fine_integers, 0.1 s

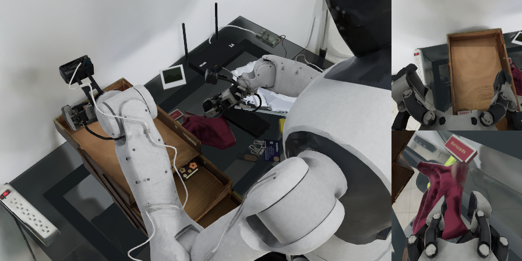R 517 -153 31, 43 71 -55, 61 -68 -40, 40. L 558 243 358, 79 -12 -60, -16 -99 -1, 120. Camera -110 595 1137, 42 -47 -78, -74 -67 0
51721,-15272,3062,-22276,-5927,-8944,4022,55804,24278,35790,27438,-2297,13750,12020

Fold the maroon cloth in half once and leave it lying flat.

51649,-15216,2874,-22221,-5932,-9010,0,55804,24278,35790,27438,-2297,13750,12020
